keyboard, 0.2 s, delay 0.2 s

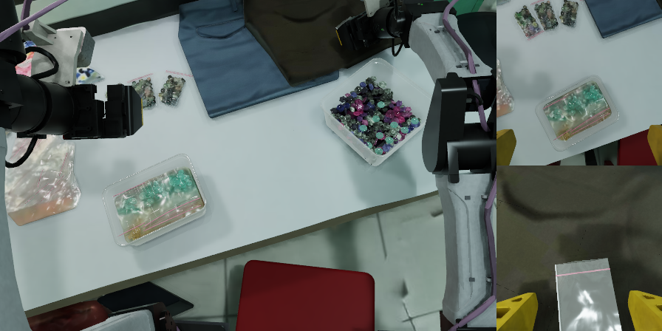R 155 686 656, -44 64 63, 83 2 56, 65. L -262 430 293, 4 88 47, 100 -2 -4, 94. Camera 745, -11 90 43, 99 12 0

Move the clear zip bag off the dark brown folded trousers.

R> a1 f5 w2 x1
